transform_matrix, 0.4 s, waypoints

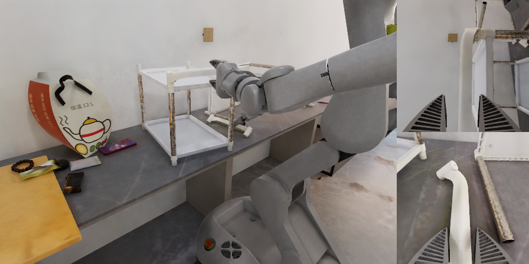R 525 -175 23, 70 -2 -71, 2 -100 6, 43. L 314 212 379, 92 -40 3, 2 -3 -100, 54. Camera -281 782 503, 70 -59 -39, -65 -76 0
right matrix: 0.712 0.024 0.701 0.525 0.056 -0.998 -0.023 -0.175 0.699 0.056 -0.713 0.023; gripper: 0.043
left matrix: -0.401 0.021 0.916 0.314 -0.916 -0.027 -0.400 0.212 0.017 -0.999 0.030 0.379; gripper: 0.054

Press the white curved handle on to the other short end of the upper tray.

right matrix: 0.705 0.024 0.709 0.532 0.054 -0.998 -0.021 -0.172 0.707 0.053 -0.705 0.021; gripper: 0.000
left matrix: -0.403 0.009 0.915 0.256 -0.915 -0.026 -0.402 0.235 0.020 -1.000 0.019 0.391; gripper: 0.055
